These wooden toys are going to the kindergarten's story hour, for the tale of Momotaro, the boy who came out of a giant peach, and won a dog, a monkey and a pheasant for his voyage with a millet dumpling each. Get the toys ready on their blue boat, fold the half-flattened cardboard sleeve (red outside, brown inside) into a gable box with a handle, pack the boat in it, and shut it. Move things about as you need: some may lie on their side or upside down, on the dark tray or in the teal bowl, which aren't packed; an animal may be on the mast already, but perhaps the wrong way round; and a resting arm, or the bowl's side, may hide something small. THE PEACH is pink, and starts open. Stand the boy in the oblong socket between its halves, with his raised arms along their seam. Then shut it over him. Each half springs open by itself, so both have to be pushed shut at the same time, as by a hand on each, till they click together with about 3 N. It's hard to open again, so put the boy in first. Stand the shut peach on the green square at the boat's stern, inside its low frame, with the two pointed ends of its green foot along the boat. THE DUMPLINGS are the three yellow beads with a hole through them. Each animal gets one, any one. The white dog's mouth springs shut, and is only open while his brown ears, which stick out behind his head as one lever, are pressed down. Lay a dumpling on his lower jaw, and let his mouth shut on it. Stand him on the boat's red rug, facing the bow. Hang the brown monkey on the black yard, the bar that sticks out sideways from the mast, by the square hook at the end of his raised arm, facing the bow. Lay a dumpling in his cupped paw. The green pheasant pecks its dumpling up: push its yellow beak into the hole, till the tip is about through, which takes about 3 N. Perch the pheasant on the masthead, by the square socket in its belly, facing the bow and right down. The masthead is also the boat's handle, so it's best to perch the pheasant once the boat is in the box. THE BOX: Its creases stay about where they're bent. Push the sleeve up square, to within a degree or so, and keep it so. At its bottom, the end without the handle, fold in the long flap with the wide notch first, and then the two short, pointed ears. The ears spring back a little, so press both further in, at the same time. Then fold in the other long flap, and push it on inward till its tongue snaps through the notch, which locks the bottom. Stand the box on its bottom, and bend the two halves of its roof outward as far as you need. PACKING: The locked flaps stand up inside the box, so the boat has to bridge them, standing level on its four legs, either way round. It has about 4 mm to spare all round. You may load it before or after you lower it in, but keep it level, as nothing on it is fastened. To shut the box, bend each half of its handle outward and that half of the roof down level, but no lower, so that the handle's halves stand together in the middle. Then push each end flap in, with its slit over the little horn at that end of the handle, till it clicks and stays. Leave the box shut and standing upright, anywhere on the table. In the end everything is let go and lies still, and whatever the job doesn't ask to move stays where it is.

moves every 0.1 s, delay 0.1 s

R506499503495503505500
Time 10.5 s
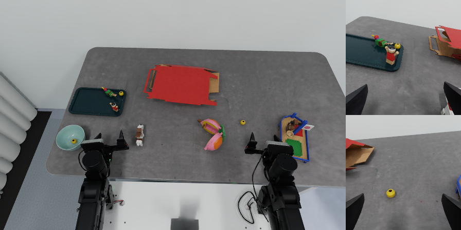C558 R593691343506526596600504493088 L438692349502527596598481503088

R512497505490507510500
R513493507489508513494
R512493507489509514494
R512496506488509514494
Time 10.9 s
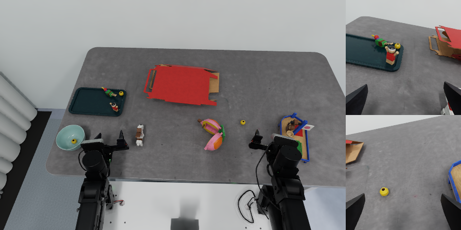C558 R597690345512541591597516480084 L438692349502527596598481503088

R512497506488510514500
R512498505488510514495
R512498505488511514500
R512498505488511514495
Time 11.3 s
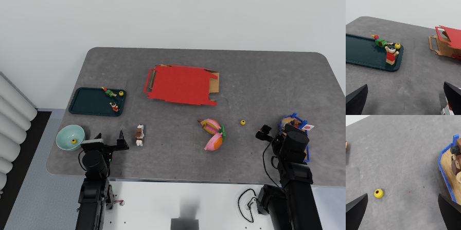C558 R602687347516557581589527464078 L438692349502527596598481503088

R512498504489512513500
R512499504489513513495
R513499504488513513500
R513499503488514512495
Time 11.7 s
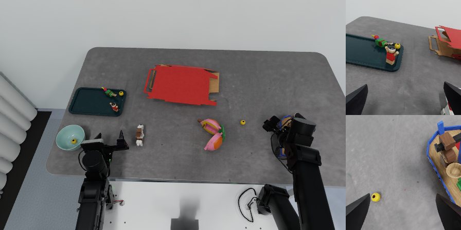C558 R606686349517571569576535446073 L438692349502527596598481503088

R512498503489514512500
R513499503489515512495
R514499502489515511500
R513500501488516511495
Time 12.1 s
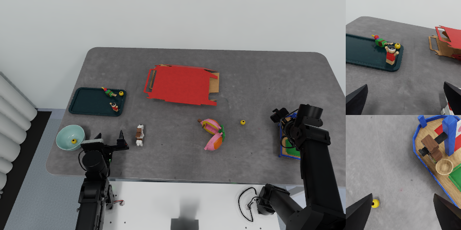C558 R611683352516581556560537429068 L438692349502527596598481503088

R513499501488516511500
R513500501488516510495
R513500501488516510500
R513500500488517510495
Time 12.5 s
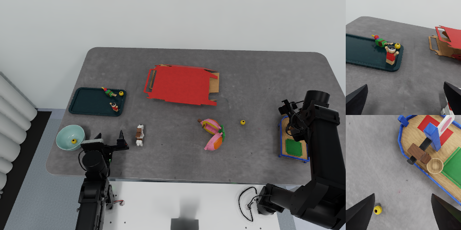C558 R615681354514590542540533415062 L438692349502527596598481503088

R513500500488517509500
R513500499488517509495
R513500499487518509500
R512500499487518508495
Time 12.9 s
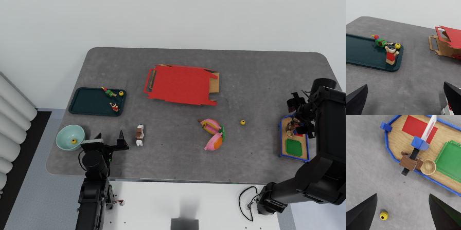C558 R620679357509596527517526405057 L438692349502527596598481503088

R512500498487518508500
R508502496490511505500
R507502495491510504500
R506501497491511505500
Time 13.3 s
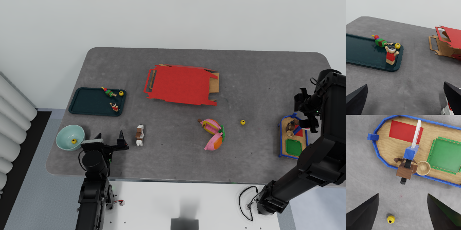C558 R623678358505599516500516401054 L438692349502527596598481503088

R508501498490512505500
R507502496490511505494
R506502496491510504494
R506501496491510504500
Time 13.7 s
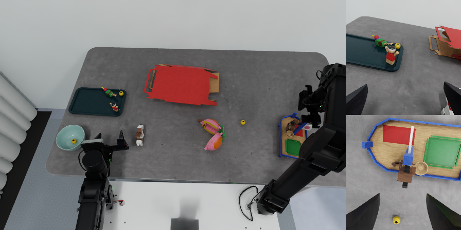C558 R626676360501600508486508401049 L438692349502527596598481503088

R505502496491509504500
R503503494493506503500
R500504494495502501500
R500503495497501501500
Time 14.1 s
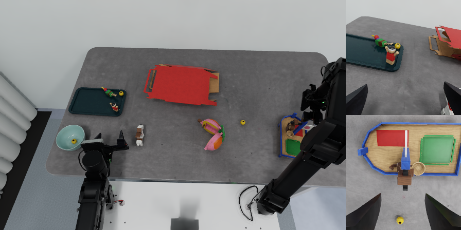C558 R627676360499600503479503402049 L438692349502527596598481503088

R500503496497501500500
R500503496
R500503496
R500503496
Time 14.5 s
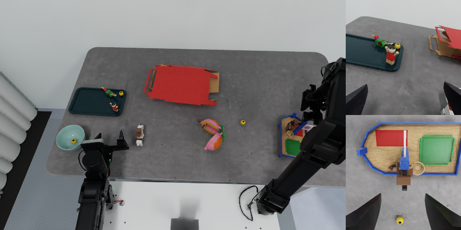C558 R627676360499600503479503402049 L438692349502527596598481503088

R500503496
R501503497
R501502497
R500502497
R500502497
R501503497
R501503497
R500502497
R500502497
R500516500498499500492
R500529502498498499493
R501531504499499499495
R502526504
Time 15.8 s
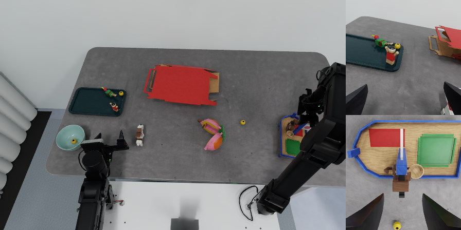C558 R626685360498600501480500402042 L438692349502527596598481503088

R503518502
R502513500
R502507500
R501503499
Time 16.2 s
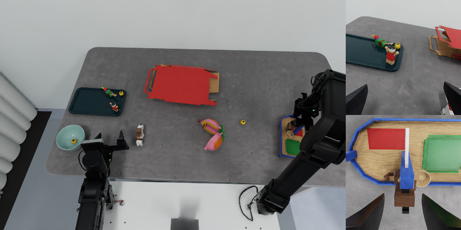C558 R627690361498600501480501402042 L438692349502527596598481503088

R501501499500500499469
R501500498499500499469
R501500499499500499482
R501501499499500499490
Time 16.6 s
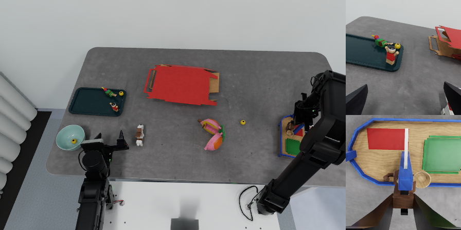C558 R627690361499600502480502402021 L438692349502527596598481503088

R501501498499500499490
R501501498499500500490
R501496498
R500492499
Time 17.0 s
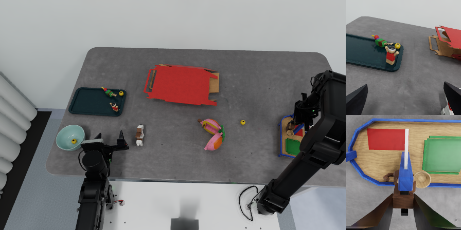C558 R627690361499600502480502402021 L438692349502527596598481503088

R501493502
R501496504
R500500508
R499502510
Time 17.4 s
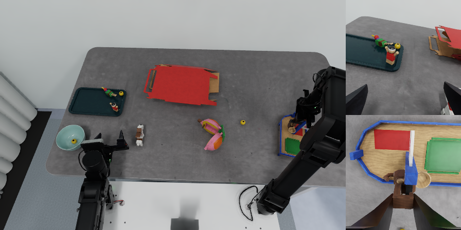C558 R628687364499600503480503402021 L438692349502527596598481503088

R491502509
R486502506
R485502504
R489502502
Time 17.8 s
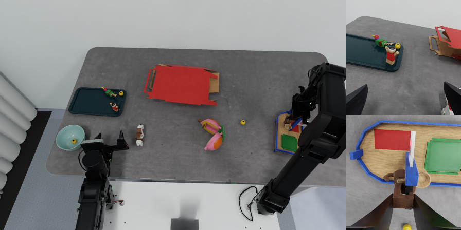C558 R623687368499600503481503402021 L438692349502527596598481503088

R491502500
R492502500
R493502499
R493502499
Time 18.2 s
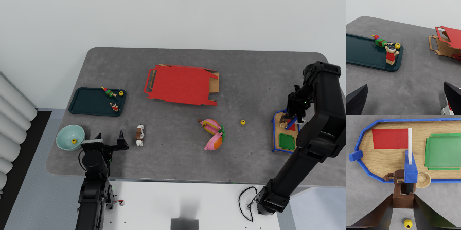C558 R620687369499600503480502402021 L438692349502527596598481503088

R493501499
R495500500
R497501499
R499501498
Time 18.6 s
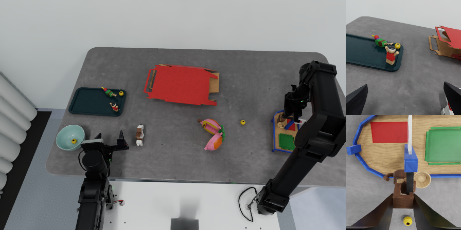C558 R618687369499600502480502402021 L438692349502527596598481503088

R501501498
hold
hold
hold
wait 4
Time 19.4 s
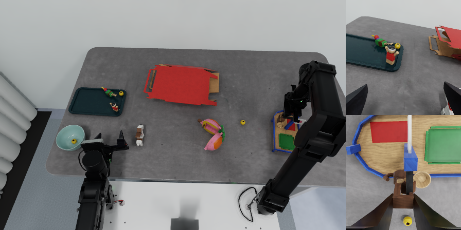C558 R618687369499600502480502402021 L438692349502527596598481503088

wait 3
R500500498
R501499496
R501499497
R501499498
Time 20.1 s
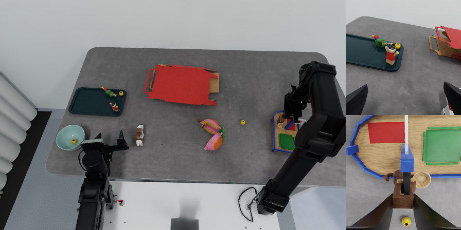C558 R618687368499600501479501402021 L438692349502527596598481503088

R495499501
R490498502
R487498503
R488499502
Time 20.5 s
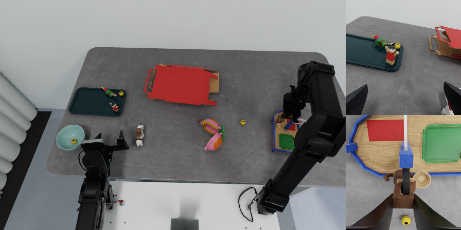C558 R615687369499600501480501402021 L438692349502527596598481503088

R493499501
R494498502
R493498503
R492498503
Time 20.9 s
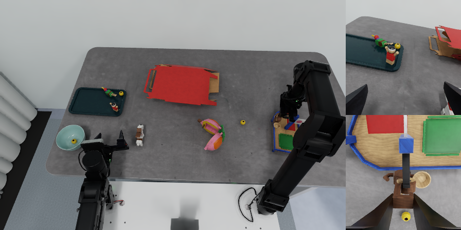C558 R613687370499600501480501402021 L438692349502527596598481503088

R492499503
R492500502
R494500502
R497500501
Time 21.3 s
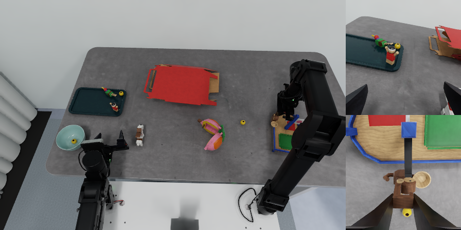C558 R610687371499600501480501402021 L438692349502527596598481503088

hold
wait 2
R499500499500492500490
R499500498499484500490
R499500498499479499490
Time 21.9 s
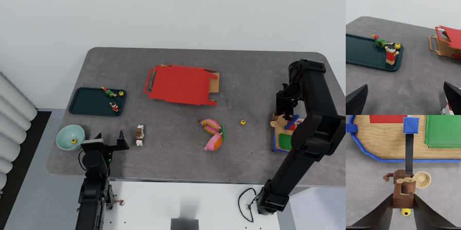C558 R610687370499600501487501401021 L438692349502527596598481503088

R499500498500477499490
R500500498500477499490
R500499500501477499490
R500498501501477499490
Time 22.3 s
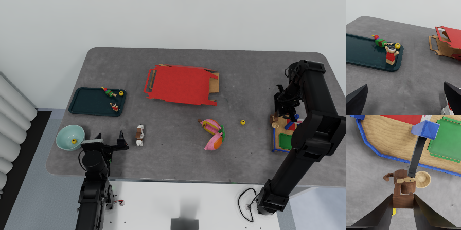C558 R610687369500600499514499401021 L438692349502527596598481503088

R499498500501477499490
R499498500501477500490
R500498500501477500490
R499499500500477500490
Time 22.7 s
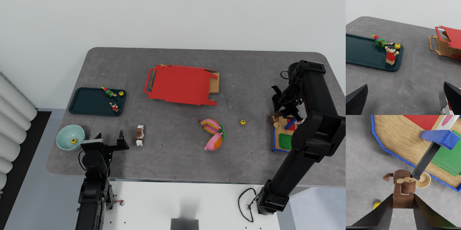C558 R610687368500600498541499409021 L438692349502527596598481503088

R499499500500477500490
R499499499501477500490
R499499499501477499490
R499498500501477499490
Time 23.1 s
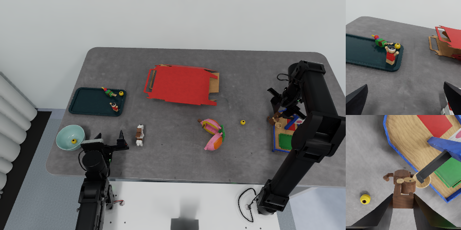C558 R610688366500600497564498423021 L438692349502527596598481503088

R499498501501477499490
R499498501501476500490
R499498501501476500490
R498498501501477500490
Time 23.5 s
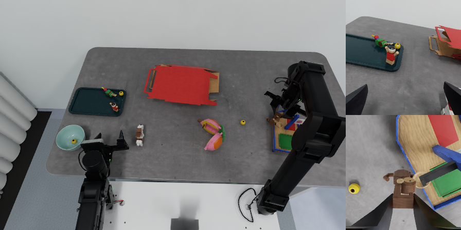C558 R611687365501600497583497444021 L438692349502527596598481503088

R498499501501477500490
R499499500501477500490
R499498500501477500490
R498498501501477500490
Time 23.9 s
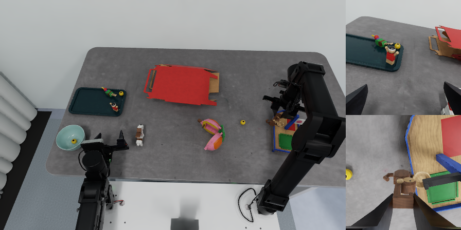C558 R612688364502600496595497468021 L438692349502527596598481503088

R498498501501477501490
R498498501501477501490
R497498501502477501490
R497499501501477501490
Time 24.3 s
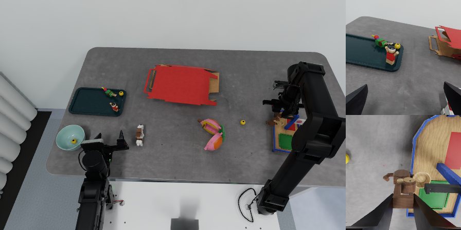C558 R612687363503600496600497495021 L438692349502527596598481503088

R497499501501477501490
R498498501501477501490
R498499501501476501490
R497498501502476501490
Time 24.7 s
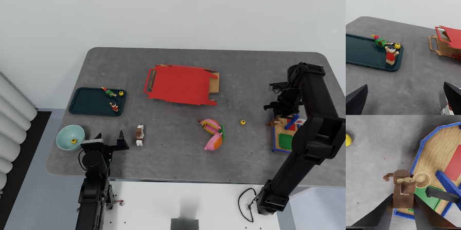C558 R613688363504600495597498523021 L438692349502527596598481503088

R497498501502477501490
R497498502502477501490
R497499502501477501490
R497499502501477501490
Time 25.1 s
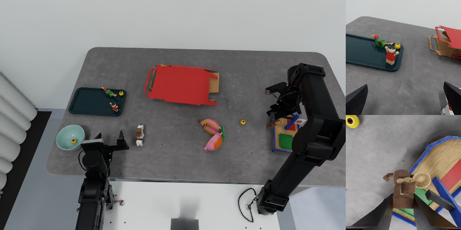C558 R614687363505600496588498548021 L438692349502527596598481503088

R496499502501477501490
R496498501501477502490
R496498501502477502490
R496499501502477502490
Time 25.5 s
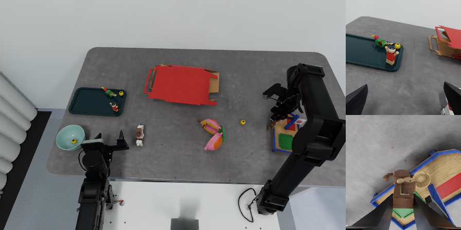C558 R614687362506600496571499570021 L438692349502527596598481503088

R496499502501477502490
R496499502501477502490
R496499502501477502490
R497499501501477502490
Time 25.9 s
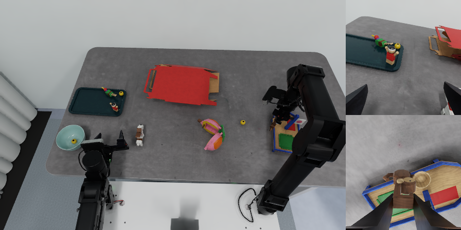C558 R614688363506600496549500587021 L438692349502527596598481503088

R497498501501477502490
R496498501501476502490
R496499501501477502490
R496499501501485502490
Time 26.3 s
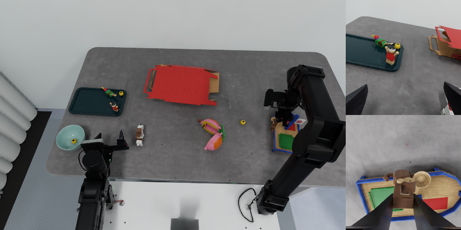C558 R614688363506600496524502597021 L438692349502527596598481503088

R496499502502493502490
R496498502502497502490
R496498503502498502490
R496499503502499502490
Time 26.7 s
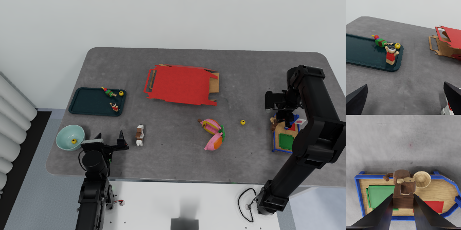C558 R614687363507600497518502598021 L438692349502527596598481503088

R496499502
R496499502
R496498502
R496498502
R496498502
R496499502
R496499502
R496499502
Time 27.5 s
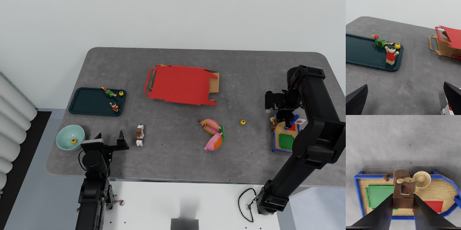C558 R614687363507600497518501598021 L438692349502527596598481503088

R496499502
R505499500
R514500499501499503490
R519500497500499503490
R517501497500498504490
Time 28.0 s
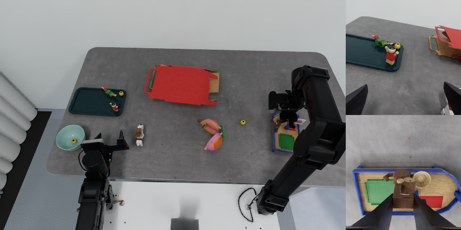C558 R620687362507600498518501598021 L438692349502527596598481503088

R513501499499498504490
R511501502500498503490
R506501507500499503490
R503501510500499503490
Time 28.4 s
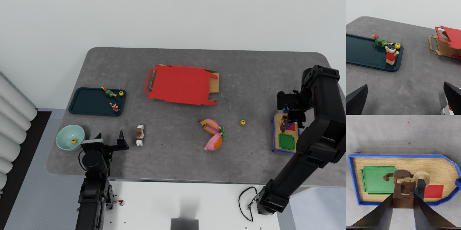C558 R626687362506600497517502598021 L438692349502527596598481503088

R499501511500499503490
R497502509500499503490
R496501508501499503490
R496501505501499503490
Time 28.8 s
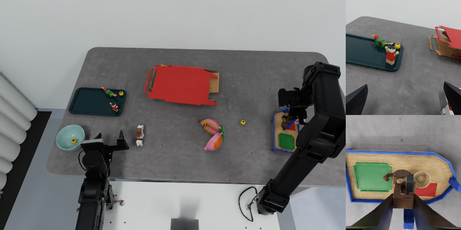C558 R627687366506600497517502599021 L438692349502527596598481503088

R495501502500499503490
R495504501500499503490
R496507501500499503490
R496509502
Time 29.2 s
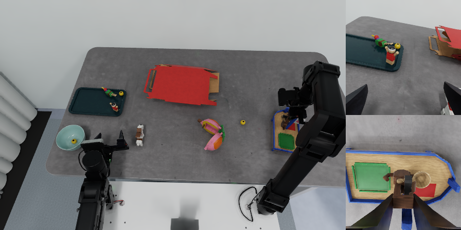C558 R627688366505600496517503599021 L438692349502527596598481503088

R496509504
R496506504
R496506503
R496506503
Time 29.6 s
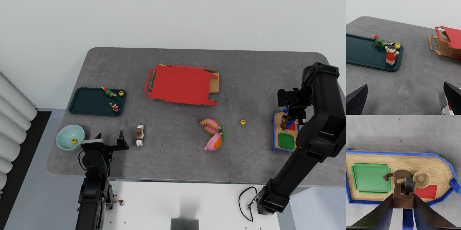C558 R627688366506600497517502599021 L438692349502527596598481503088

R496506503
R496506503
R496506503
R497505504
R497505504
R496505503
R496505503
R496505504
R496505504
R496505503
R496502503
R495498504
R495498506
R496498507
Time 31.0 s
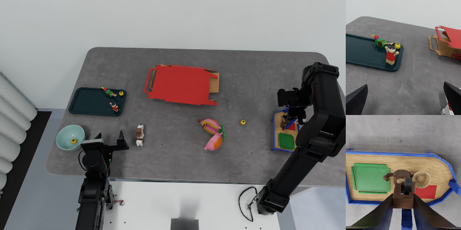C558 R627688367505600497516502599021 L438692349502527596598481503088

R497498503
R496499501
R496501501
R497504500
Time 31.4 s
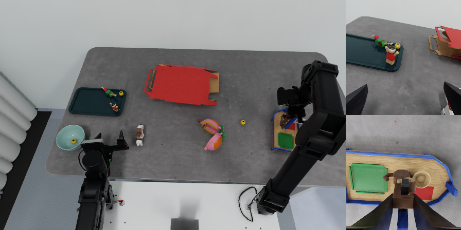C558 R627688368505600497516502599021 L438692349502527596598481503088

R497506500
R497506501
R497503502
R497501502
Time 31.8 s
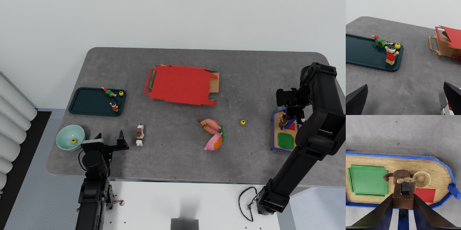C558 R626690367505600497516503599021 L438692349502527596598481503088

R497501501
R497501501
R497501501
R497501501
R497500501
R497501501
R497501501
R497500502
R497501501
R497501501
R498500502
R498500501501500502514
R497501501501500502514
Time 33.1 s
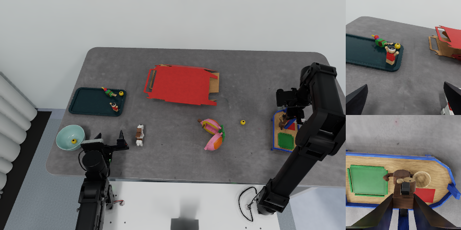C558 R626690367504600497516502599024 L438692349502527596598481503088

R498500501500500501510
hold
hold
hold
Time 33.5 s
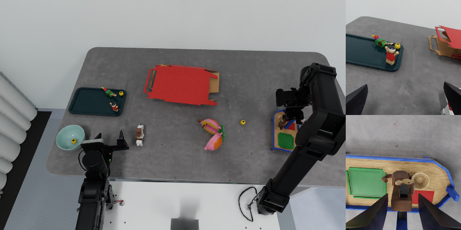C558 R626691368503600498516502599033 L438692349502527596598481503088

hold
R505496498500501500500
R511492497501502501500
R515493496501503501500
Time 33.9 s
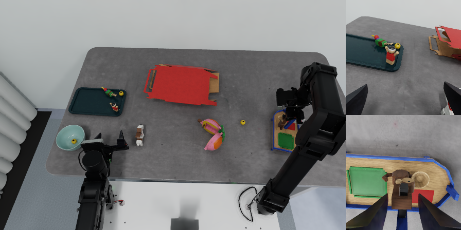C558 R627689368503600498517501599033 L438692349502527596598481503088

R514495495
R512498496501501501500
R512498497502501501500
R508499499
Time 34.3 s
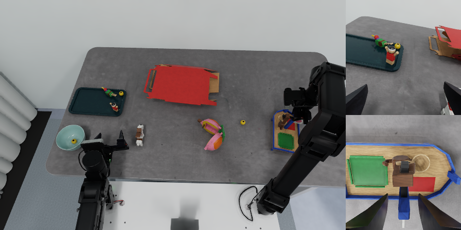C558 R633688366503600499520501598033 L438692349502527596598481503088

R504499501
R500499502501500501467
R500499501501500501467
R500500500501500501481
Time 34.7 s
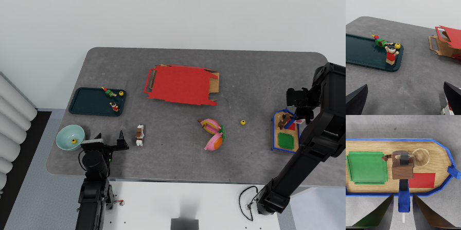C558 R634688366502600500521500598012 L438692349502527596598481503088

R500500500500500500490
R500500500500500500490
R500500500500500500490
R500494500
R500489500
R500485499
